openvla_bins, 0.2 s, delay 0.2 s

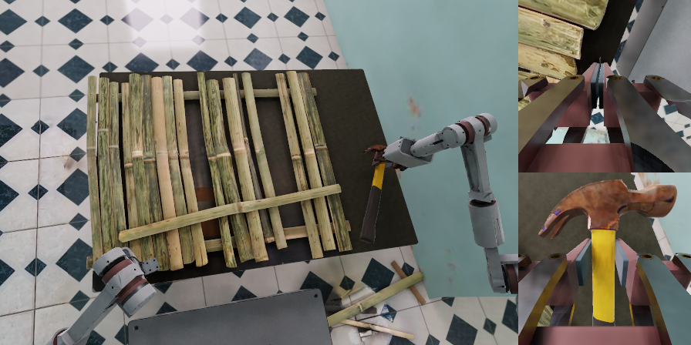R 364 -25 957, -9 15 98, 94 34 3, 25. L -287 260 771, -19 39 90, 48 84 -26, 2. Camera 873, 17 -36 -92

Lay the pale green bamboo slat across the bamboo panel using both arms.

94 136 103 128 96 126 0 133 124 115 125 126 128 0
